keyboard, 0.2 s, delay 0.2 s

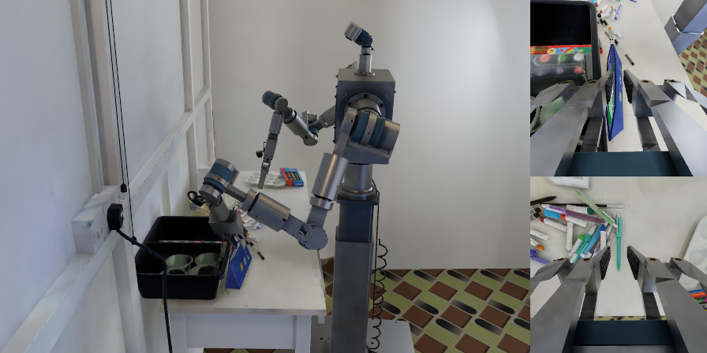R -17 797 2089, -23 97 1, 4 0 100, 29. L -83 773 1489, 17 75 64, 98 -9 -16, 17. Camera 880, 0 34 94, 100 0 0

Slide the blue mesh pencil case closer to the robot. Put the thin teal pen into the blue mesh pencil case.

R> a6 f21 s1 x5 L> d1 f7 w2
